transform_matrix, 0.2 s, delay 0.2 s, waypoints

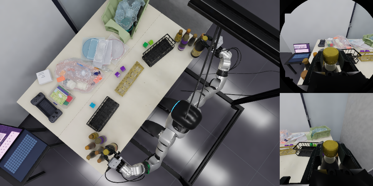R 185 -467 265, 99 -10 -5, -10 -99 -3, 33. L 230 410 246, 100 -3 -3, -3 -100 3, 32. Camera 157 174 1410, 10 -12 -99, -78 -62 0
right matrix: 0.044 -0.099 0.994 0.185 -0.032 -0.995 -0.098 -0.467 0.999 -0.028 -0.046 0.265; gripper: 0.033
left matrix: 0.035 -0.030 0.999 0.230 0.028 -0.999 -0.031 0.410 0.999 0.029 -0.034 0.246; gripper: 0.032

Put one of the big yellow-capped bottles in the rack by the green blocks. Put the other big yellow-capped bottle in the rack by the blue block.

right matrix: 0.003 -0.080 0.997 0.178 0.000 -0.997 -0.080 -0.459 1.000 0.000 -0.003 0.291; gripper: 0.000
left matrix: -0.008 -0.040 0.999 0.229 0.007 -0.999 -0.040 0.402 1.000 0.007 0.008 0.264; gripper: 0.000
